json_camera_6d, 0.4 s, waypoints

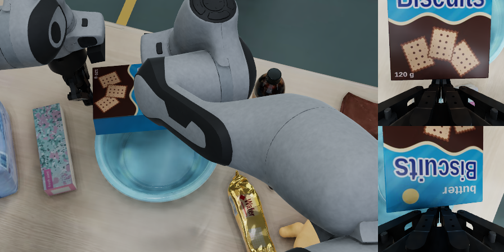R -30 -75 1002, -20 31 93, -9 -95 29, 1. L -207 -59 991, 16 59 79, 10 79 -61, 1. Camera 1037, 0 -41 -91
{"right": {"position": [-0.030, -0.075, 1.002], "rotation": [-0.976, 0.027, -0.215, -0.091, -0.951, 0.294], "gripper": 0.001}, "left": {"position": [-0.207, -0.059, 0.991], "rotation": [0.981, -0.183, -0.069, 0.105, 0.789, -0.606], "gripper": 0.001}}

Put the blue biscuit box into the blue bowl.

{"right": {"position": [-0.012, -0.031, 0.984], "rotation": [-0.981, -0.055, -0.187, -0.016, -0.933, 0.360], "gripper": 0.000}, "left": {"position": [-0.176, -0.029, 0.981], "rotation": [0.987, -0.127, -0.101, 0.029, 0.750, -0.661], "gripper": 0.000}}
